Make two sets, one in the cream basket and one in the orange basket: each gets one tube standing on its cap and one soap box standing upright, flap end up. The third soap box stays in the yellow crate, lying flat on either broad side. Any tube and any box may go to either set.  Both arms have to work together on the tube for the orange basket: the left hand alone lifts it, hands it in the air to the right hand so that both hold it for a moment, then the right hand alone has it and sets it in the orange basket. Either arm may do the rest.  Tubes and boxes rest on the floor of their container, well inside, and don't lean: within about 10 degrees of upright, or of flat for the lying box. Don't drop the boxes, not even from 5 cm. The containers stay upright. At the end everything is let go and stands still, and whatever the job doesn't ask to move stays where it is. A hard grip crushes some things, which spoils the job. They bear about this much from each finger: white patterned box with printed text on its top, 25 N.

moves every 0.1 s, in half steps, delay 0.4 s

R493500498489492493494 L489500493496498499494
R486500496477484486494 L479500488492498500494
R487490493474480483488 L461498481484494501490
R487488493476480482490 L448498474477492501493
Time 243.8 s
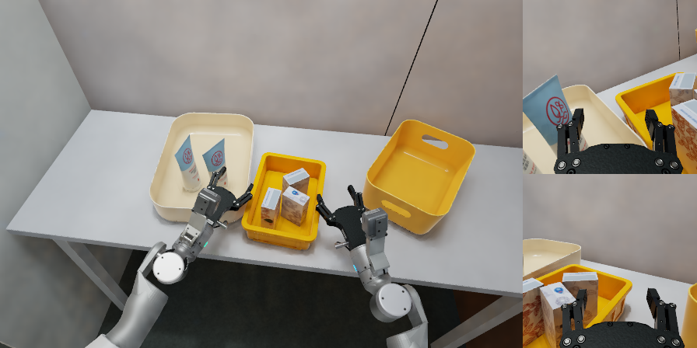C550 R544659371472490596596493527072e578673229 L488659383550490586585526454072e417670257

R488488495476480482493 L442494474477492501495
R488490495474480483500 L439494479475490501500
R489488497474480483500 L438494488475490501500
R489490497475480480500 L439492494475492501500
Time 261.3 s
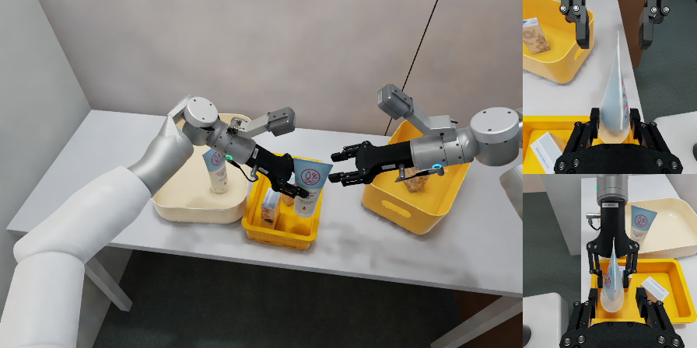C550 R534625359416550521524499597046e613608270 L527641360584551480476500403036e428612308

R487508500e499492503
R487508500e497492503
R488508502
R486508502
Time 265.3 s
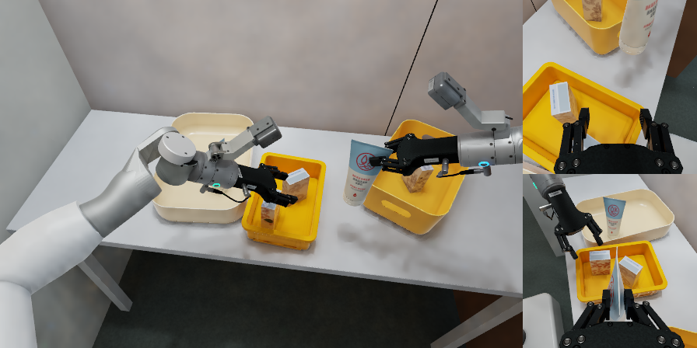C550 R553619361420550534539499592017e618605262 L518644361581555519525498403060e406619298

R558508539500514500500 L487518493497476503500
R557508535500514500500 L489516493497476503500
R554514533500512500500 L491516492499476503500
R555522537500512500500 L493516492499476503500e500516494
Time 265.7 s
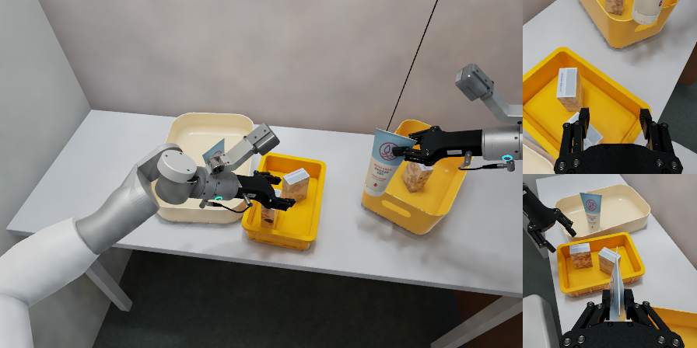C550 R567619368424550542548499588017e618604262 L515647361575557534543497410060e404625294

R552524534500512500500 L495514489496478501500e501508497
R544540528500512500500 L491516492497476503500
R539554526500512500500 L487518493497472503500
R527546519498510501500 L495514491499480503500
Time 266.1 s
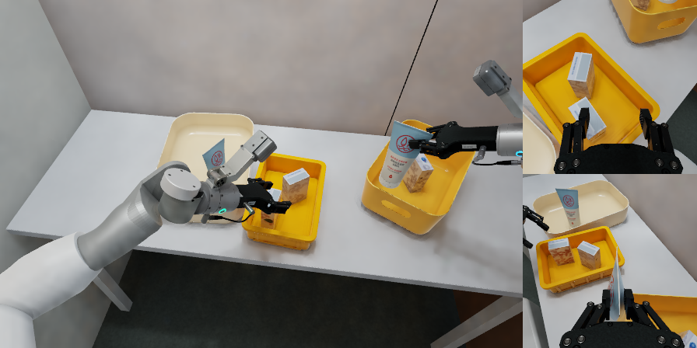C550 R578621375428550549556499583017e616604264 L512650361566559547560497420060e403630292

R516552512500510500500 L498514492499480503500
R509562508500510500500 L492516494498474501500
R511568503498508501500 L495516491498478501500
R507562502 L495516491497480503500
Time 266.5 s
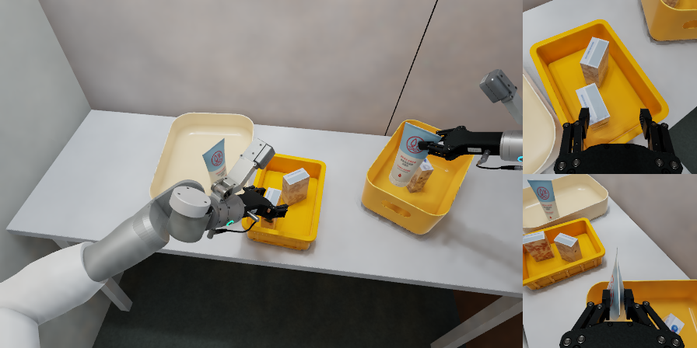C550 R587629381433550555562498578017e615606266 L509653360554562557574498432060e405633292

R504558499 L496514493497480503500
R504552499 L500514492498484501500
R502542499500502500500 L498512492498488501500e506496505
R500528500 L498510494498492501500e500488506
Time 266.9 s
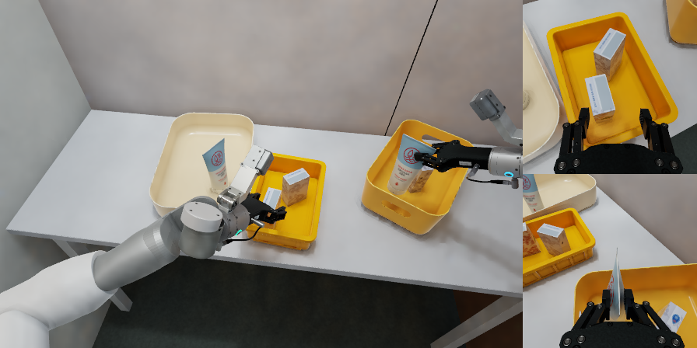C550 R589640382436550559567498574017e616610265 L506655360543563565584499446060e408636292

R497522499 L497508497501490502500
R502520499 L495508497501488502500
R502520499 L500510494498492501500
R498518501 L498510494498492501500e502486508
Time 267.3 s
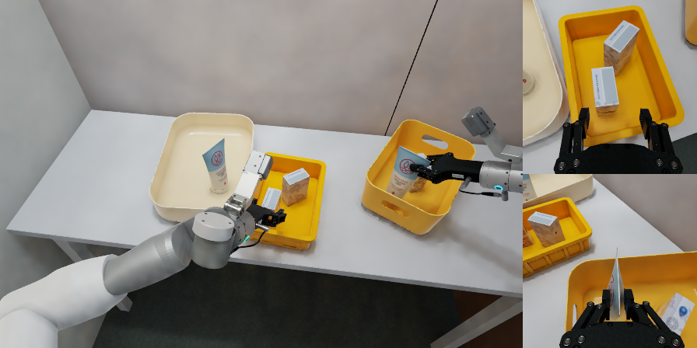C550 R590649382437550559568498574017e616613265 L506658359535564569590498456060e410638293

R498516501 L496510495498492501500e501480510
R498518501 L495506497499492503500
R500518500 L496506499499492503500
R498510501 L501504497
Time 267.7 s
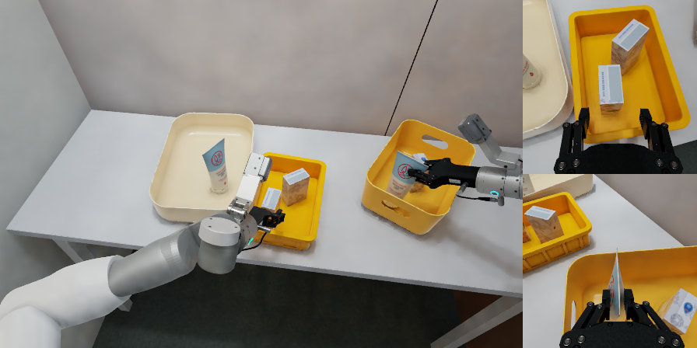C550 R590653382437550559568498573017e616614264 L504659358529564571593499463060e411637294

R498504501 L500504500e498482507
Le496480508
hold
hold
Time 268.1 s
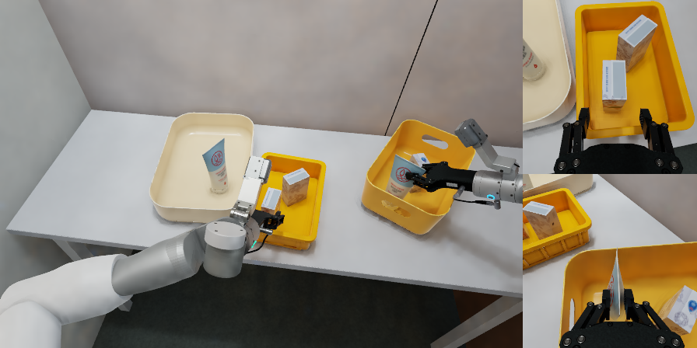C550 R590656382437550559568498573017e615615265 L503660358525565572595500468060e412635295

hold
hold
L505512509
L508522520
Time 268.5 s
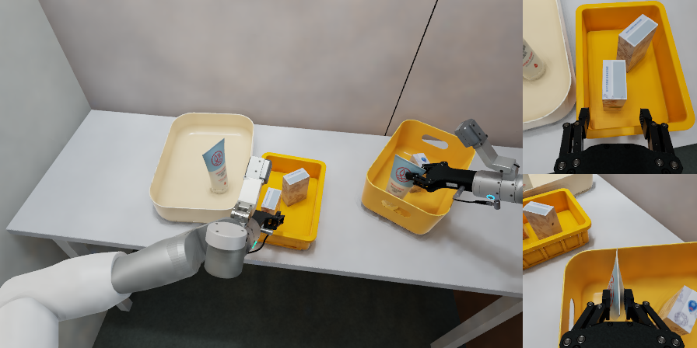C550 R590656382437550560568498573017e615616265 L503660358524565572595500468060e412633296

L513532534
L515540541e516492512
L514538538e516490512
L509528537
L509522529500500500494
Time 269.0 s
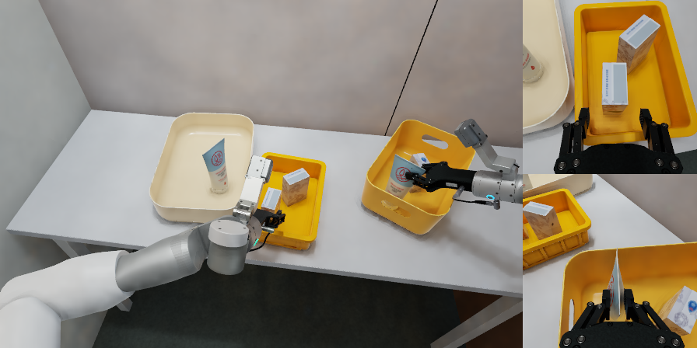C550 R590656382437549560568498573017e615616265 L504663361524565572595500468060e413634296

L507520523500500500494
L505514517501500502488
L504512511501500502491
R500500500500500500529 L504506505500500500488
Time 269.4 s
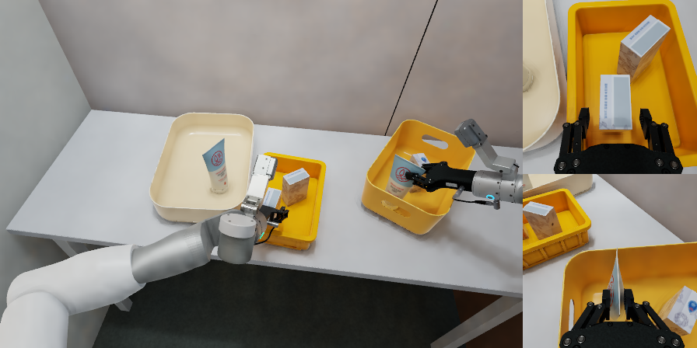C550 R590656382437549560568498573017e615616265 L507669367524565572595500468060e415633298

R500500500500500500529 L503502501502500499488
R502500499500500500522 L502500499502500499488
R502500499500500500506 L502500499500500500488
L502500499500500500488
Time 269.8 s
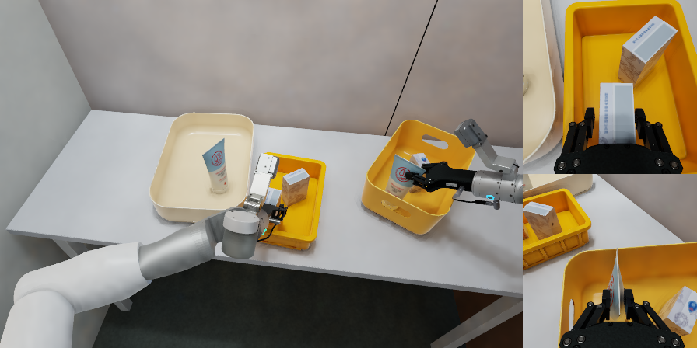C550 R590656382437549560568498573020e615616265 L508673371524566571595500468046e417634299

L502498499500500500488
L500500500500500500488
L500500500500500500488
L500500500500500500488
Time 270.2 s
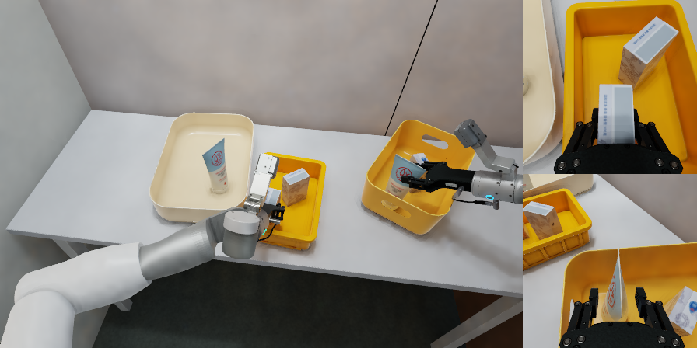C550 R590656382437549560568498574045e615616265 L508673371524565572595500469032e418634299

L500498500500500500494
L500500500500500500494
R508490493 L500494500500500500494
R515480487 L500490500500500500504
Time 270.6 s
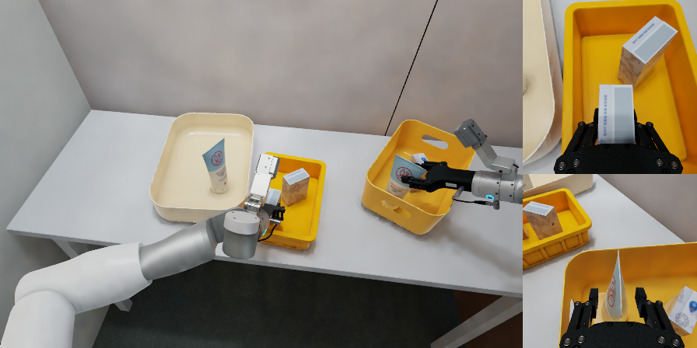C550 R590656382437549560568498574045e615616265 L508673371524565572595500469028e418634299

R528462477 L500480500
R537450470 L501472502e496478508
R529460478 L501476502e496478508
R524466482 L499478503
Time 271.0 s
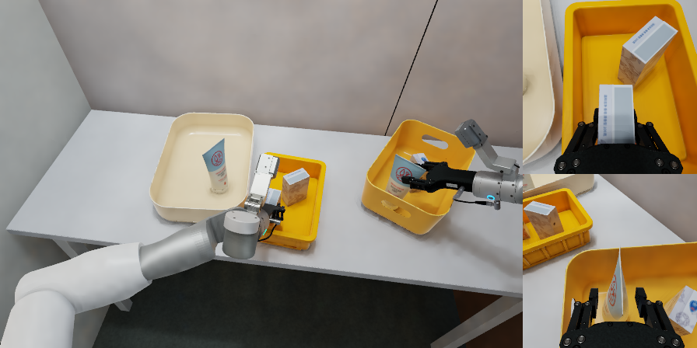C550 R590655381436550559567498574045e616615264 L508673371524566572595500469028e418633299

R521468479 L498480501
R527466479 L499478503
R520472483 L499480503
R515478489 L499484503
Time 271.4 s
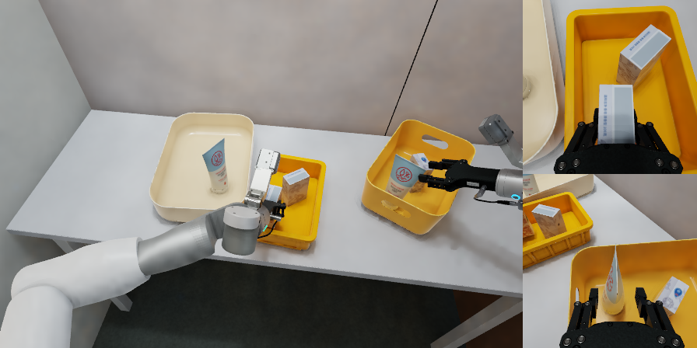C550 R596648377436550559568499574045e619612260 L508669371524566571595499469029e417631300

R508484493 L498488501
R514480490 L499484503e495478506
R522472483 L501478502e496474508
R517478488 L499480503
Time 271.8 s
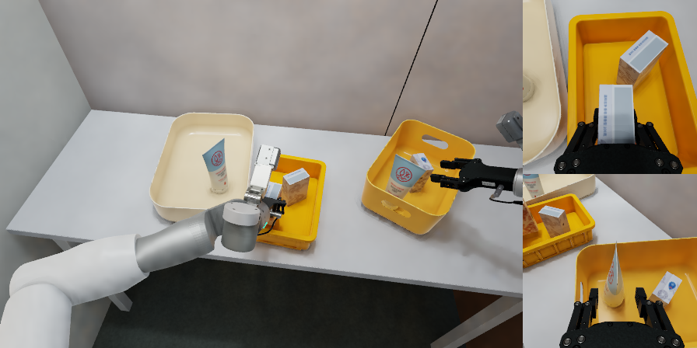C550 R600643373436550559567499574045e620611257 L508666371524566571595500469029e417629301

R508488498 L498490501
hold
hold
hold
